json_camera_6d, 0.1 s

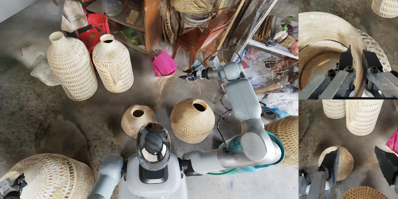R 209 -159 939, -64 -9 77, 58 -71 40, 49. L -712 421 831, -45 -21 87, 80 -53 29, 12. Camera 1651, -1 -49 -87
{"right": {"position": [0.209, -0.159, 0.939], "rotation": [-0.504, -0.700, -0.505, 0.583, -0.708, 0.399], "gripper": 0.049}, "left": {"position": [-0.712, 0.421, 0.831], "rotation": [-0.394, -0.823, -0.408, 0.799, -0.526, 0.290], "gripper": 0.012}}

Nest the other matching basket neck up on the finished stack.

{"right": {"position": [0.209, -0.159, 0.939], "rotation": [-0.504, -0.700, -0.506, 0.582, -0.708, 0.399], "gripper": 0.051}, "left": {"position": [-0.712, 0.423, 0.835], "rotation": [-0.391, -0.825, -0.408, 0.801, -0.523, 0.291], "gripper": 0.000}}
